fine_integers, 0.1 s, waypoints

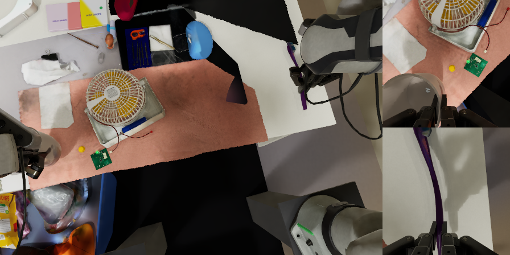R 362 -369 38, -23 7 -97, -28 -96 0, 10. L 352 336 137, 10 -12 -99, -75 -67 0, 7. Camera 209 6 756, 18 -5 -98, -27 -96 0
36230,-36855,3756,-30526,4317,3670,1022,35157,33643,13677,27990,-12544,2176,656

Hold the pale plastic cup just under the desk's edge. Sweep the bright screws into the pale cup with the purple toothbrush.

36253,-36847,2933,-30545,4581,3460,6,35825,34055,11513,28035,-12267,2341,48
